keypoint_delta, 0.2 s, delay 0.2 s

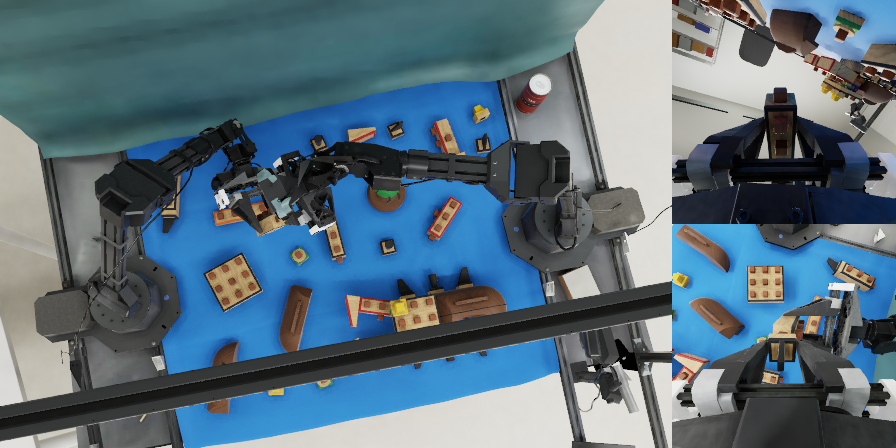R -99 1165 272, -50 84 -23, -48 -5 88, 30. L -148 1258 266, 37 14 -92, 82 41 40, 31. Camera 1399, 0 98 21, 100 0 0

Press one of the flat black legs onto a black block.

R496507500486499526515502473 L500494499475485486525511511
